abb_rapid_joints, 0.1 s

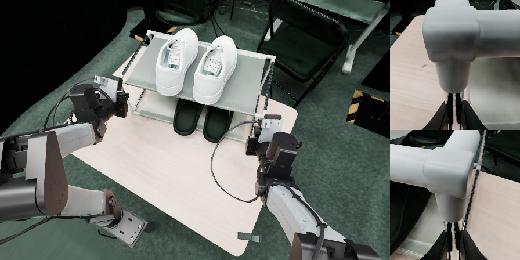R joints 20 101 47 29 -8 -4, 446 -45 120, 80 44 -42, 48 -88 -1, 12. L joints 38 84 30 25 23 12, 343 419 120, 88 20 -44, 22 -98 0, 12. Camera 66 -26 713, 41 23 -88, 49 -87 0
T_ROB_R: MoveAbsJ [19.5,101.4,47.1,29.3,-8.2,-3.5], vmax, fine, tool0;
T_ROB_R: g_MoveTo 11.6;
T_ROB_L: MoveAbsJ [38.3,83.8,30.2,24.9,23.3,12.1], vmax, fine, tool0;
T_ROB_L: g_MoveTo 11.9;

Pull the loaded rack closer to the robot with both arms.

T_ROB_R: MoveAbsJ [23.4,93.6,38.9,28.4,-3.8,-1.8], vmax, fine, tool0;
T_ROB_R: g_MoveTo 0.0;
T_ROB_L: MoveAbsJ [45.8,76.6,25.7,20.2,30.1,15.9], vmax, fine, tool0;
T_ROB_L: g_MoveTo 0.0;
